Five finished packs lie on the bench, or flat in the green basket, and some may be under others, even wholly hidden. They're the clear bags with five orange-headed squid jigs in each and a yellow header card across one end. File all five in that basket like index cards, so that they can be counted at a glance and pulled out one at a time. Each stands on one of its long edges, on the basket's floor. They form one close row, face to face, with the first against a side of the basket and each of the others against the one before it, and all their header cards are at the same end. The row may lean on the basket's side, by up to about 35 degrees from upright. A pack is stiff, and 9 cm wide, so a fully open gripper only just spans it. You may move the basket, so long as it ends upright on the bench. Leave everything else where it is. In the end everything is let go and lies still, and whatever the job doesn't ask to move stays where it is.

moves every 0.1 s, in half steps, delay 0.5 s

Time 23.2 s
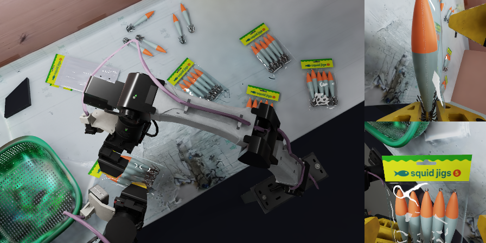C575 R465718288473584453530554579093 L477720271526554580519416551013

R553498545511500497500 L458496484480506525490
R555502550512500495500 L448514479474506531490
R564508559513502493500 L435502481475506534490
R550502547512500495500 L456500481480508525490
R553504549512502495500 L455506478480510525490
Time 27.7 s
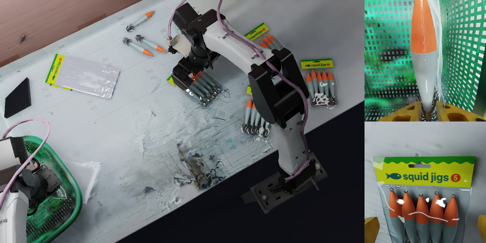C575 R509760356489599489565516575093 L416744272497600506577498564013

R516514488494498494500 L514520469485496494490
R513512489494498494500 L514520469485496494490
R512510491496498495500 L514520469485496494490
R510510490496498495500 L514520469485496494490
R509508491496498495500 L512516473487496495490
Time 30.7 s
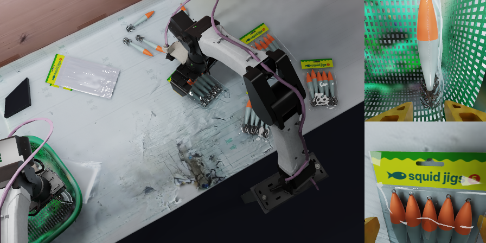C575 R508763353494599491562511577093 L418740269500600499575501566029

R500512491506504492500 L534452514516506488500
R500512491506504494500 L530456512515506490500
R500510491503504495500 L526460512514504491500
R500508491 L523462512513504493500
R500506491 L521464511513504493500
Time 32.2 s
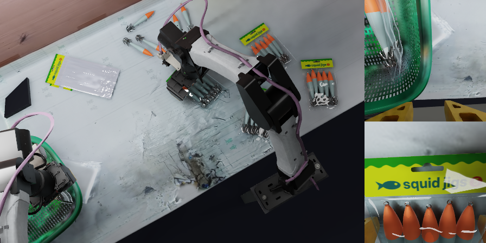C575 R507765352504600499564498577093 L430727271516599505579484560029

L503486504506500501500
L502496501
hold
hold
hold
hold
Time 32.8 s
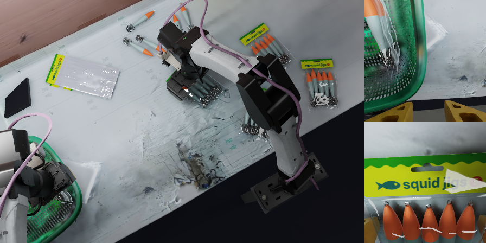C575 R507765352504600499564498576093 L431724272516598510579482559029

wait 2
R498498499499500502480 L528492499508502489530
R500498500499500502480 L558482497517502477530
R500498500499500502484 L559480496517502477516
R500498500499500502484 L570474497522500471500
R500498500499500502485 L577474501524500468500
L565484501518498471500
R500488500 L572478505522500468500
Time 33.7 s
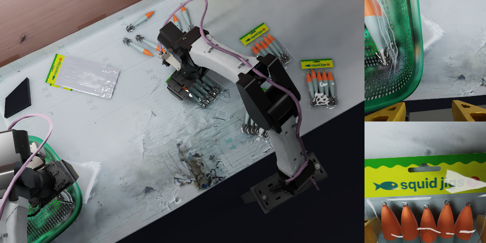C575 R507765352504600499564498577090 L434723272519597512579477557058

R500476500 L577476509525498466500
R500474500 L566482508521498470500
R492452482497502505490 L562478511522498471500
R484432466495504509490 L557480517521498473500
R476412455493506512490 L563484514522498471500
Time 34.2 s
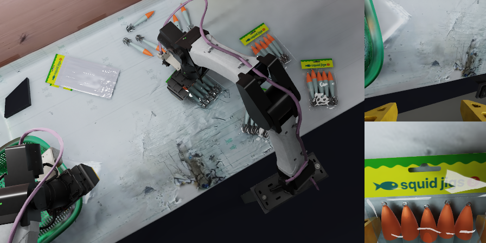C575 R507765352504600499564498577089 L447718270535591523574458552058

R470408445491510516490 L562482515522498471500
R470416438489514517490 L559480518523498474500
R472426435486516517490 L554478522523498474500
R480446453489514512490 L538484523518498480500
R482452449489514512490 L533486522517498482500
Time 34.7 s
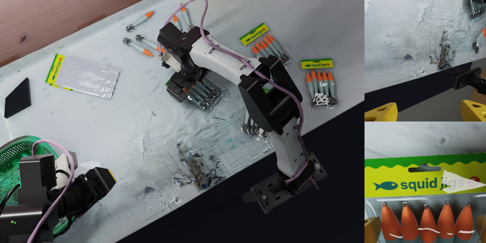C575 R506760347501600495564504576089 L459715269549581532567441546058

R482456440486514513490 L533488522517498482500
R477450429483516514490 L540490519519500481500
R480456444487512511490 L530488516517500484500
R477456445488514514490 L525488520517498486500
R478458443485514515490 L524488522517498486500
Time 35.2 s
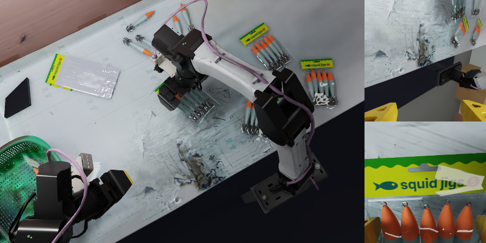C575 R500748336490599488567516572089 L468714270558571539558430541058

R473454431484516517490 L527494521517500486500
R475458450490512515490 L520492518514500487500
R472458446489514517490 L517488518515500490500
R470458445487516516490 L517488516515500490500
R467454435485516519490 L520490513515500490500
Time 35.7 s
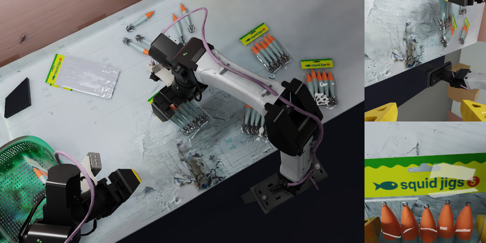C575 R496741323481596479570528566089 L474714271563565543553424537058

R469460452489514517490 L514492512512500491500
R469458452488514518490 L511490513511500492500
R466458450488516518490 L509488514513500493500
R461454438487516520490 L509492512510500494500
R465460452491514518490 L507494508510500494500
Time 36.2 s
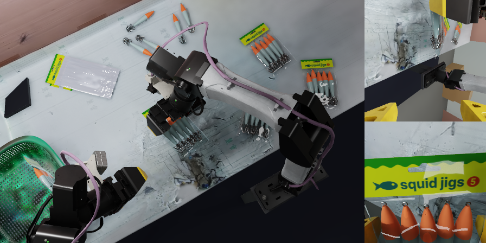C575 R492735312473592473571538559089 L477714273566560545550420535058

R473470479494512515490 L514494517509500496500
R480482503497510510490 L520496522509500496500
R485490510501508507490 L528504529509500496500
R489492512502506505490 L528514536508498498500
R489492512503504506490 L527520539507496499500
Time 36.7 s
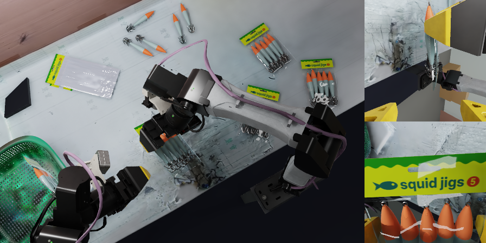C575 R488729299464587467570549552089 L479714273567558546547418533058

R490492510503504506490 L522522539507496499500
R493492510503502506490 L515518535509494500500
R495494509 L511516531509494500500
R499496506 L511514526509494500500
R499496502 L509514525507494499500
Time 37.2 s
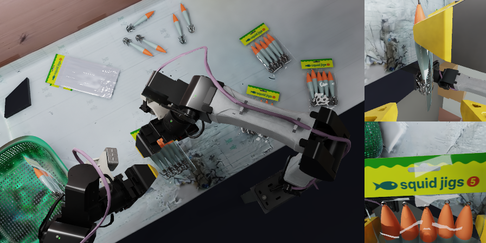C575 R486727296460585465570553548089 L484715275570556545546417531058

L509518525506496501500
L507518524506496501500
L507518522506496501500
L504512518507496499500
L500508516507496499500
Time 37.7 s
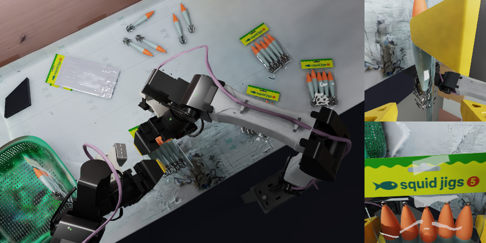C575 R484726297457584467569554548089 L488718278570556546546417531058

L499506515506496501500
L499506515506496501500
L499506515506496501500
L499506515504496500500
L498506512
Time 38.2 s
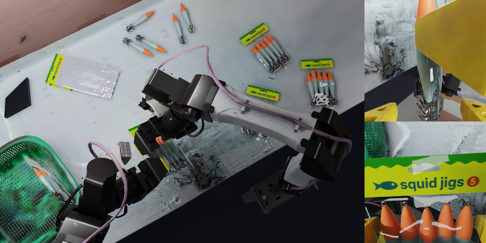C575 R484726297457584467569554548089 L489720279570556546546417531058

L498502508
L500500504
hold
hold
hold
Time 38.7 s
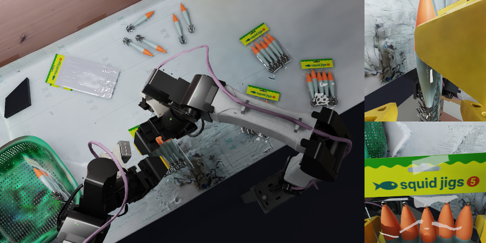C575 R484726297457584467569554548089 L489721280569555547546417530058

hold
L498502499500500500460
L500502500500500500460
L498502499500500500461
L500500500500500500481
